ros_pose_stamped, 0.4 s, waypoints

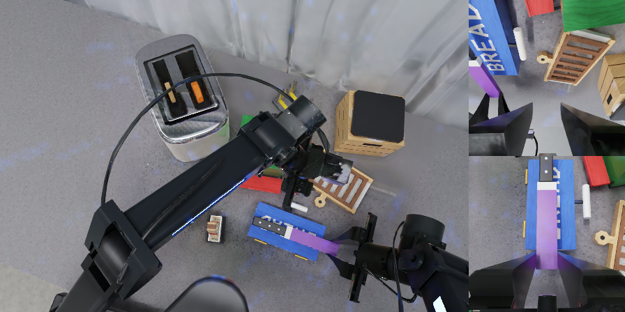R 284 -208 96, 2 50 -86, 100 -8 -2, 27. L 405 -123 157, -5 -59 -80, 100 -7 -1, 34. Camera 245 5 797, 25 7 -97, 27 -96 0
right_pose: {position: {x: 0.2840, y: -0.2084, z: 0.0961}, orientation: {x: -0.709, y: -0.655, z: -0.185, w: 0.183}}
right_gripper: {position: 0.0267}
left_pose: {position: {x: 0.4050, y: -0.1228, z: 0.1567}, orientation: {x: 0.694, y: 0.648, z: -0.232, w: 0.212}}
left_gripper: {position: 0.0337}

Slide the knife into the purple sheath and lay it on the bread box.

right_pose: {position: {x: 0.2894, y: -0.2006, z: 0.0935}, orientation: {x: -0.710, y: -0.655, z: -0.189, w: 0.176}}
right_gripper: {position: 0.0000}
left_pose: {position: {x: 0.4045, y: -0.1193, z: 0.1585}, orientation: {x: 0.695, y: 0.648, z: -0.231, w: 0.212}}
left_gripper: {position: 0.0334}
